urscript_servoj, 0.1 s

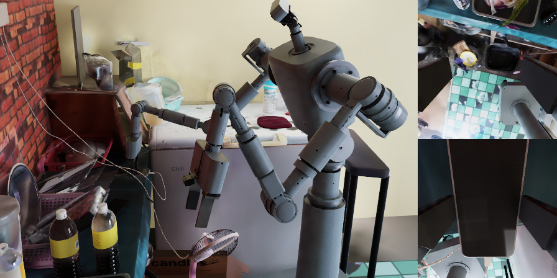R joints 155 -79 -54 -60 -14 94 -16, 641 -594 54, 11 -3 -99, -36 -93 -1, 80. L joints -152 -89 102 -114 -9 139 -18, 602 413 358, 24 1 -97, 0 -100 -1, 88. Base. Head -29 49. Camera 868 1394 930, -27 -90 -34, -96 29 0
servoj([2.7088, -1.3790, -0.9425, -1.0395, -0.2462, 1.6413, -0.2753]) # right
rq_move(24) # right
servoj([-2.6588, -1.5485, 1.7845, -1.9982, -0.1597, 2.4292, -0.3057]) # left
rq_move(0) # left
set_base([0.000, 0.000, 0.0000])
set_head([-0.5058, 0.8544])

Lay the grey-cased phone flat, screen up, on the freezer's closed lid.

servoj([2.7046, -1.3546, -0.8629, -1.1838, -0.2206, 1.7802, -0.3181]) # right
rq_move(56) # right
rq_move(1) # left
set_base([0.000, 0.000, 0.0009])
